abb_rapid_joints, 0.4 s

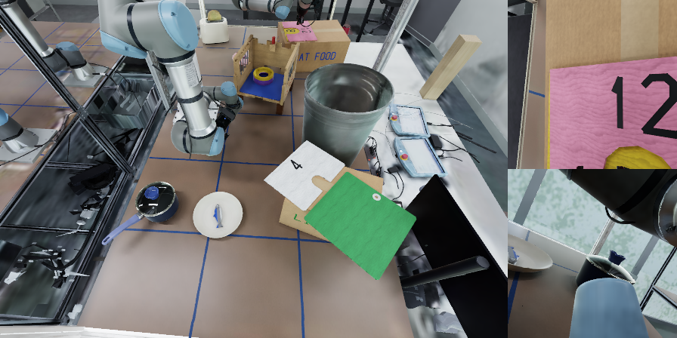R joints 10 -51 87 -166 109 146, 133 -345 100, -43 -89 -16, -82 31 48, 68. L joints -70 -119 -92 -58 258 -27, 628 643 286, -8 58 -81, 12 -80 -59, 30. Camera 413 -1126 991, -3 57 -82, 100 5 0
T_ROB_R: MoveAbsJ [10.4,-50.9,87.3,-166.1,109.3,146.2], vmax, fine, tool0;
T_ROB_R: g_MoveTo 68.5;
T_ROB_L: MoveAbsJ [-70.2,-119.2,-91.8,-58.0,258.1,-27.1], vmax, fine, tool0;
T_ROB_L: g_MoveTo 29.7;

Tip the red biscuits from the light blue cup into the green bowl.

T_ROB_R: MoveAbsJ [12.2,-59.8,103.2,-157.7,112.0,139.2], vmax, fine, tool0;
T_ROB_R: g_MoveTo 27.9;
T_ROB_L: g_MoveTo 29.8;
